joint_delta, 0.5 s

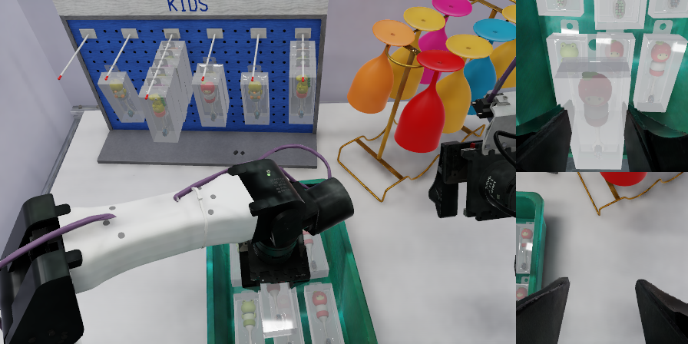R joints 8 49 61 -46 -1 1, 251 -266 272, 83 12 -55, 14 -99 0, 62. L joints -61 105 91 -71 -16 -68, 174 6 133, 28 7 -96, 13 -99 -3, 47. Camera -122 -4 751, 65 5 -76, 2 -100 -4

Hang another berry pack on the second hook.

R709585527386669670499 L557377434516423625488
